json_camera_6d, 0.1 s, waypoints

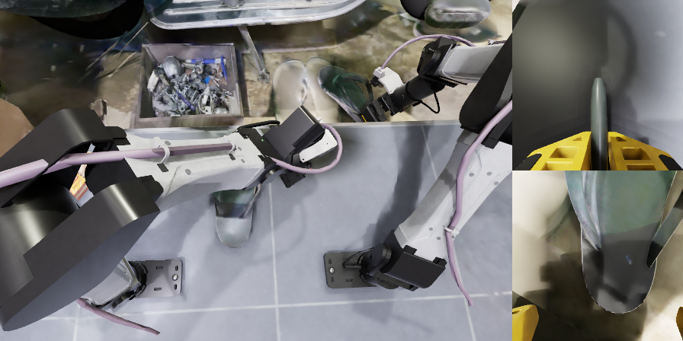R 376 -186 738, -17 11 98, 82 -54 21, 94. L 103 -22 578, 45 1 89, 48 84 -25, 10. Camera 719, 2 -30 -95
{"right": {"position": [0.376, -0.186, 0.738], "rotation": [-0.548, -0.836, -0.002, 0.818, -0.537, 0.208], "gripper": 0.094}, "left": {"position": [0.103, -0.022, 0.578], "rotation": [0.749, -0.545, -0.377, 0.483, 0.839, -0.252], "gripper": 0.010}}

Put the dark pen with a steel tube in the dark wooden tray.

{"right": {"position": [0.377, -0.190, 0.760], "rotation": [-0.546, -0.838, 0.000, 0.820, -0.534, 0.208], "gripper": 0.094}, "left": {"position": [0.094, -0.031, 0.557], "rotation": [0.760, -0.550, -0.346, 0.490, 0.835, -0.250], "gripper": 0.000}}
